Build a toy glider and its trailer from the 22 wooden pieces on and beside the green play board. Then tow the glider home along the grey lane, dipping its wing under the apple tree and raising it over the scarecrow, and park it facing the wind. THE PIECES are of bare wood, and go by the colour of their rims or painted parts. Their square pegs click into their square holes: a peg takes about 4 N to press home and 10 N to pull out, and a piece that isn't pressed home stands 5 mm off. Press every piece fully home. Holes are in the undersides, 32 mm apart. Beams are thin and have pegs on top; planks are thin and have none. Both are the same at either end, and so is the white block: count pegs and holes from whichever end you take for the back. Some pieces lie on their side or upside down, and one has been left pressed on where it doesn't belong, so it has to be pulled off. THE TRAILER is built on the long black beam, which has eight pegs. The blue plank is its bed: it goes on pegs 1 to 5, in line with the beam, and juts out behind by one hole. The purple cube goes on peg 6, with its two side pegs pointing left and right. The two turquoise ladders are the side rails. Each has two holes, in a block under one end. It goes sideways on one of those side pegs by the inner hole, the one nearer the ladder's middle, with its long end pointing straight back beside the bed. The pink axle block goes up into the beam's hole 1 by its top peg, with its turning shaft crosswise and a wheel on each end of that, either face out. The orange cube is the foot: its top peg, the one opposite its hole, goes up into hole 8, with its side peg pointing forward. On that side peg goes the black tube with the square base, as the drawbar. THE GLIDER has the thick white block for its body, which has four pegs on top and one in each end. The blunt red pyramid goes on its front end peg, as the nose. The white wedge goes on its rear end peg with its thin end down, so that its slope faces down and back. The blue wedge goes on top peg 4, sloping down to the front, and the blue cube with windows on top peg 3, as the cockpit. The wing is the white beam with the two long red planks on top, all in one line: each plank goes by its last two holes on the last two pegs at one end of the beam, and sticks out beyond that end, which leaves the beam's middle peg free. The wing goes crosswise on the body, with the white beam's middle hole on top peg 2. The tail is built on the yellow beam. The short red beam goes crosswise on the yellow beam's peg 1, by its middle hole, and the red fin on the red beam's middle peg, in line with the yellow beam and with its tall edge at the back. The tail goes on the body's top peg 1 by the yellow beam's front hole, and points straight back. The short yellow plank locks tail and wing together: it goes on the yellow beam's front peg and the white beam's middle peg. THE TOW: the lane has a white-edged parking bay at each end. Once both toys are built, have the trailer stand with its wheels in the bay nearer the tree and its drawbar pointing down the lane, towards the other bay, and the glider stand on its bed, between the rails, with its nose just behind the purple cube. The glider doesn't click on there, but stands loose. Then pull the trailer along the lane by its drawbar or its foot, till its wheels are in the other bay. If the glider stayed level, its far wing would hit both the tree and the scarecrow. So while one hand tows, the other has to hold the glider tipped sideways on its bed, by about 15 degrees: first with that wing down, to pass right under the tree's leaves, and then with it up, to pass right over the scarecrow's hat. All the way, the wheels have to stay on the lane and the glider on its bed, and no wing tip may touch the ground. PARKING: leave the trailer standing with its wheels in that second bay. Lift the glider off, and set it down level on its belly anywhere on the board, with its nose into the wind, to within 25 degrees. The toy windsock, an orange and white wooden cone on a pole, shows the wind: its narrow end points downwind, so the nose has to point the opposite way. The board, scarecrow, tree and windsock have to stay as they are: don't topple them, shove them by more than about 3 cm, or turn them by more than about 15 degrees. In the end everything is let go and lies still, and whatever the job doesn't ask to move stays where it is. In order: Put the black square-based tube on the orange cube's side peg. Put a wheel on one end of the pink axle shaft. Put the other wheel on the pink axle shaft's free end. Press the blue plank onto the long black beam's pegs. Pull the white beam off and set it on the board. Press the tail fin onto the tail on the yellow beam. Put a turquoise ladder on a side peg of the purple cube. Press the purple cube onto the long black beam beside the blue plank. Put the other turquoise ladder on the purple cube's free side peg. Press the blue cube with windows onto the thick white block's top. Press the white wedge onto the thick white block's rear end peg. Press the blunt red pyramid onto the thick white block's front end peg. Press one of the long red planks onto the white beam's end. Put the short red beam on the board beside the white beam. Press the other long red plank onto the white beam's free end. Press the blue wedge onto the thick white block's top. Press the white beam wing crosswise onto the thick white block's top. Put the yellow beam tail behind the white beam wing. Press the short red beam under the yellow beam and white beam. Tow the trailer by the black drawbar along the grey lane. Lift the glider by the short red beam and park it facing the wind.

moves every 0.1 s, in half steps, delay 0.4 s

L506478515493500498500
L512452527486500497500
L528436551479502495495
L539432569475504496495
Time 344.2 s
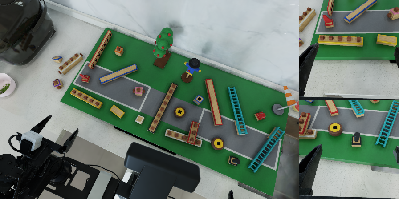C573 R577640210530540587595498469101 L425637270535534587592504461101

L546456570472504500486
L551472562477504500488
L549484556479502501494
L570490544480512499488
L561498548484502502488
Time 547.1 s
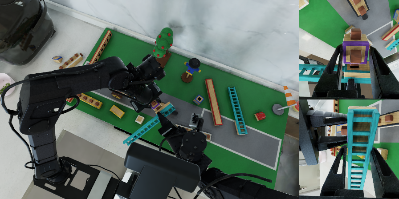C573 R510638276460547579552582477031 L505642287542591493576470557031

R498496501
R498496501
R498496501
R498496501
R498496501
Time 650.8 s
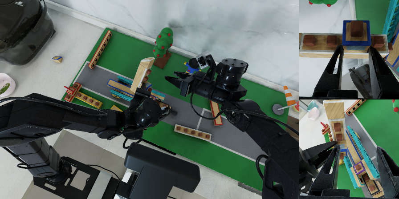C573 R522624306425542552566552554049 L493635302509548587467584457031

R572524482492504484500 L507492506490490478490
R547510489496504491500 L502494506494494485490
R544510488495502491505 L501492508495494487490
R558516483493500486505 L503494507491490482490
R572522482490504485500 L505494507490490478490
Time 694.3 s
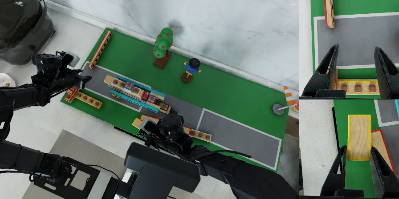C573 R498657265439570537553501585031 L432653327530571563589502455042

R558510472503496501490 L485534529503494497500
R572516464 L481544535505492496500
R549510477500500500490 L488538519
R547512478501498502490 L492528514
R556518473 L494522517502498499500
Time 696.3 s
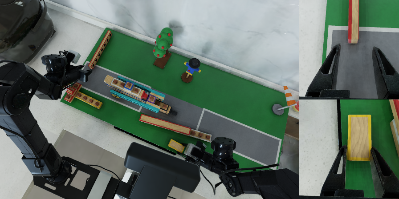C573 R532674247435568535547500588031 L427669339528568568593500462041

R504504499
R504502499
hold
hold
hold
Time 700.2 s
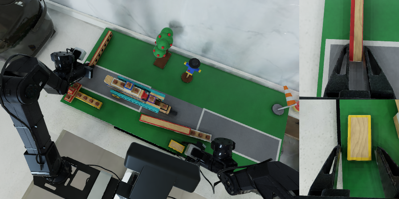C573 R533677247435567535547500588049 L430671345529566569592502460016

L534444455517518504490
L534442453517518504490
L521464471510512503490
L521464471511512502490
L530460461514516503490
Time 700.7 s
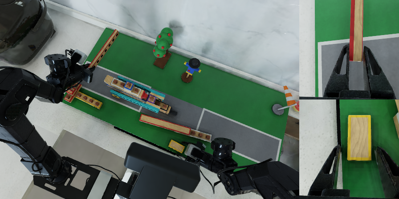C573 R533677247435567535547500588049 L437658336535560572585511448016

L539450451517520504490
L540446453518520504490
L541452450517520504490
L540458453517520504490
L543458454517520506490
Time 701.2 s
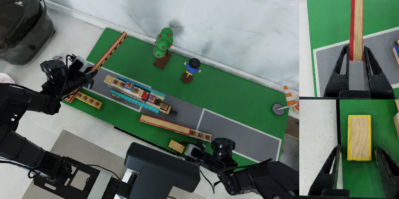C573 R533677247435567535547500588049 L445648326544554572576520439016

L544460453519522506490
L543464456516520503490
L543470456517520504490
L551470453519524506490
L545474460516520503490
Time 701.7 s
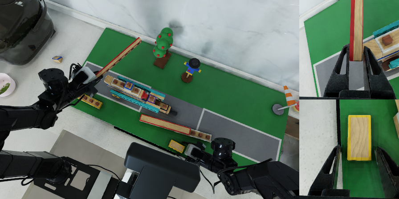C573 R533677247435567535547500588049 L456637314555545570561535429016

R514482493 L547476459516520503490
R530466484 L554478456519522506490
R531462493 L547482461514520503490
R527458505501504497500 L550488462514520503490
R525452514 L556492462519522506490
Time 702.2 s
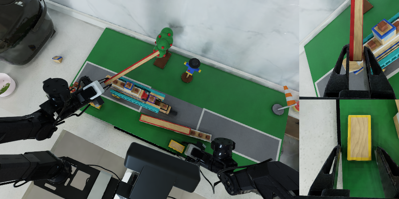C573 R533677246435568533546501589049 L466632305563539567548548426016

R518454521 L551494464514520503490
R515448522500504496500 L551504466512520504490
R513442518495506493500 L559504465517522506490
R510442522500506496500 L551504470514520503490
R508442521500504494500 L553512470512520504490
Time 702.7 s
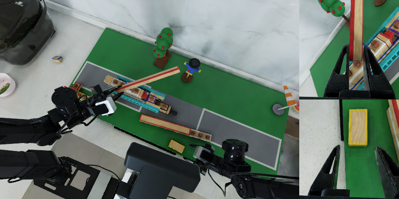C573 R539666246436570532547502588049 L480629295574533559530562427016

R506438515495506491500 L560512471517520504490
R505436519498506494500 L556512473514518503490
R503434518498506494500 L557520474513518506490
R504434516493508492500 L561520475517520504490
R500434517495506493500 L560518478516518503490
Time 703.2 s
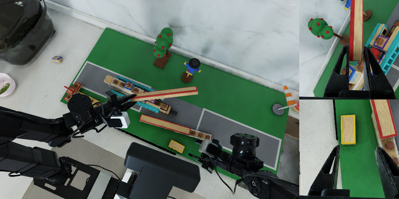C573 R542656248442575531551504586049 L492631288581529550516572432016

R500436517495506491500 L561526479514518503490
R499436513492506490500 L565528480514520503490
R497434516493506492500 L565526480514520503490
R496440517491508493500 L565530480515520505490
R493448515488508492500 L567530479517520504490
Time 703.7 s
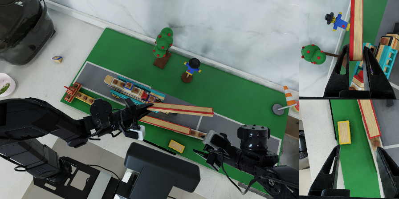C573 R543642252450582529557506582049 L505638282587529540501581441016

R490452514486506492500 L568530481516518503490
R493470511492502496500 L543518488509510501490
R490482514491502499500 L542514486509512501490
R488490513482504498500 L555514482513518501490
R486490520484502497500 L558514483513516501490
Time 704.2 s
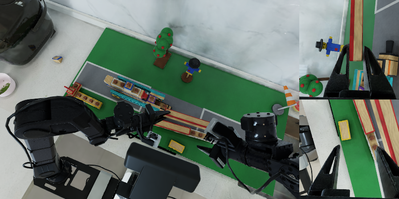C573 R543628255458588523563509577049 L522647277591529528486588454016

R483516530482496504500 L546514481510514505490
R481542539481490511500 L540504481510512503490
R486552537480490510500 L533492485508510499490
R500550534485490510500 L519492493504506499490
R506542532492490512500 L506494498
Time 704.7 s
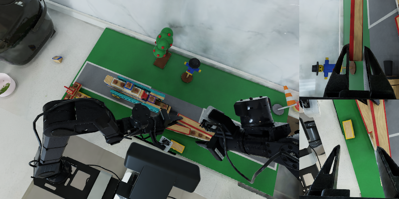C573 R539626258458590513562519576049 L532652273593531519477591465016

R511536530493494511500 L502496499
R507532523495492508500 L502496499
R506522517496496506500 L502496499
R512510510497498503500 L502496499
R517504506 L502496499
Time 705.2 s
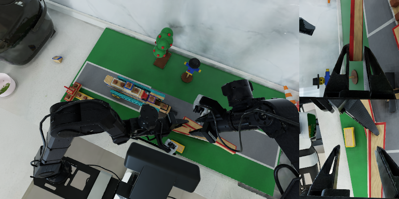C573 R538638266448585497551533579049 L536652271594531516475592469016

R517502506499498503500
R517504504
R517506504499500503500
R517504504
R516502503499498503500
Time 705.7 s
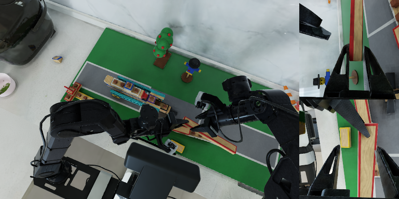C573 R540641269446584493547537581049 L536651271594531516475592469016

R510502503
R503500503
hold
hold
hold
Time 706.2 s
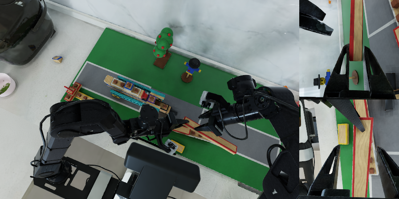C573 R544643269444583492545538581049 L536651271594530516476592469016

hold
R494514502500502500500
R488526502498504501500
R489522500
R489516500
R487518500
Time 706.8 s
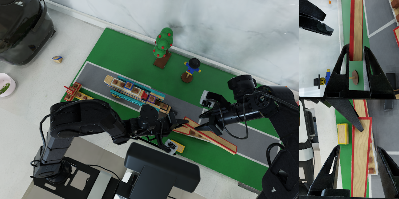C573 R544644270444583493546538581049 L536651271594530516476592469016

R487520499
R489518498
R489514498
R490514495
R490514495
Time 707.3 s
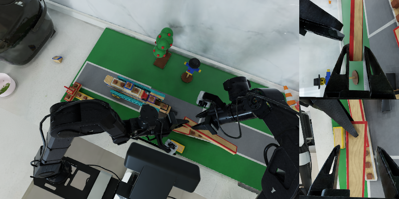C573 R542648271444582493546538580049 L536651271594530516476592469016

R492510496
R493504498
R493504498
R495504498500500500460
R497502497500500500460
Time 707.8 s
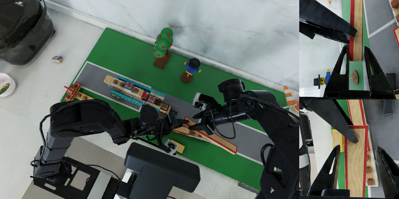C573 R540651271443582493546539580049 L536651271594530516476592469016

R500502500500502500465
R501500504502502499470
R501500502502500499470
R499500503502500499470
hold
